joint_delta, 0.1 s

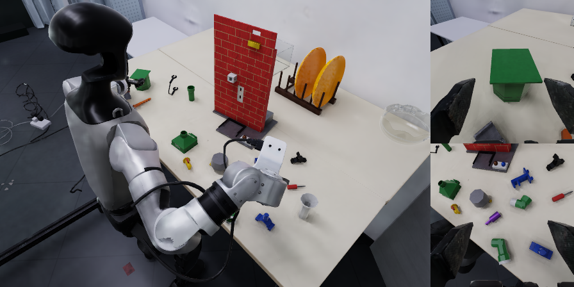R joints 24 -77 -52 -11 51 59 67, 217 -277 162, 49 54 -68, 54 -80 -25, 85. L joints 0 13 47 -20 -13 39 -6, 242 416 68, 78 55 -29, 58 -82 0, 80. Camera -118 -534 683, 44 54 -72, 77 -64 0

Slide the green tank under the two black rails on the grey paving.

L492482487503512475514499
